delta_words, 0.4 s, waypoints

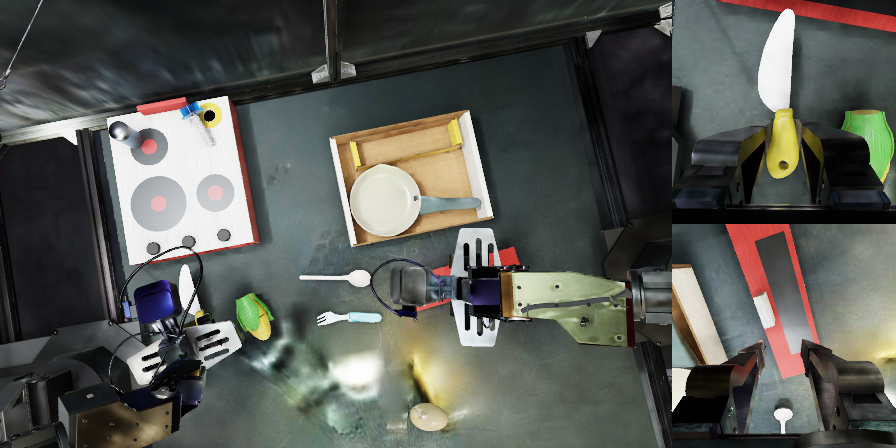R 186 681 -38, 0 100 0, -2 0 -100, 27. L -211 723 -100, -13 94 31, 94 1 35, 17. Camera 767, 0 100 7, 100 0 0

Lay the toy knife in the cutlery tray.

R tipaway 0 close 1 L right 8 up 43 away 4 cw 1 close 17
